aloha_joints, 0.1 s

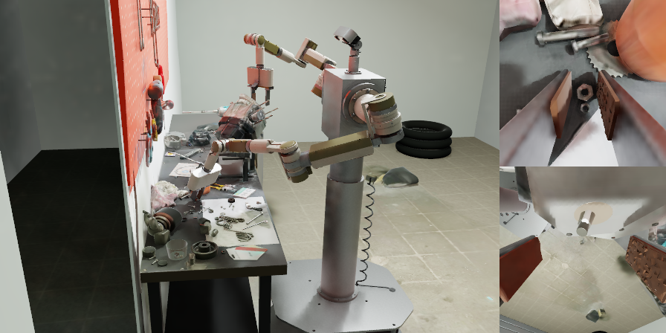R joints 28 12 -111 106 115 -5, 308 -480 360, -2 -2 -100, 66 -75 0, 84. L joints 21 108 -35 -69 49 -9, 642 -111 19, 32 -36 -88, -74 -67 1, 24. Camera 609 1837 867, -10 -93 -34, -99 11 0
[0.363, 1.881, -0.613, -1.208, 0.857, -0.155, 0.28, 0.493, 0.210, -1.930, 1.852, 2.002, -0.095, 1.00]

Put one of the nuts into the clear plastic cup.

[0.365, 1.882, -0.610, -1.208, 0.855, -0.153, 0.09, 0.493, 0.210, -1.930, 1.852, 2.002, -0.095, 1.00]
